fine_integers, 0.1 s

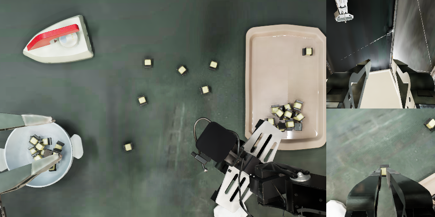R 127 -95 51, 25 38 -89, 84 -55 0, 12. L 147 129 368, 19 -93 33, 98 20 0, 42. Camera 145 7 861, 7 0 -100, -1 -100 0
12715,-9527,5075,-25156,-13576,-6060,1196,14673,12943,36777,8420,10284,-11783,4198

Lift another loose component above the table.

15162,-8126,10670,-27534,-10566,-4271,0,14661,12947,36764,8420,10284,-11784,4196
